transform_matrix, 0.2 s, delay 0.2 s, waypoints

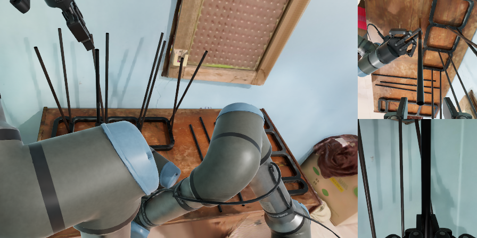R 525 207 233, 71 71 0, -71 71 -1, 11. L 530 235 550, 7 -41 -91, 98 18 0, 46. Camera -110 198 920, 67 -28 -69, -20 -96 20
right matrix: 0.002 -0.707 0.707 0.525 -0.005 0.707 0.707 0.207 -1.000 -0.005 -0.002 0.233; gripper: 0.011
left matrix: -0.161 0.985 0.069 0.530 0.893 0.175 -0.415 0.235 -0.420 -0.005 -0.907 0.550; gripper: 0.046

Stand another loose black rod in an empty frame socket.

right matrix: 0.002 -0.707 0.707 0.524 -0.005 0.707 0.707 0.207 -1.000 -0.005 -0.002 0.233; gripper: 0.000
left matrix: -0.156 0.985 0.070 0.531 0.895 0.171 -0.412 0.224 -0.418 -0.002 -0.908 0.526
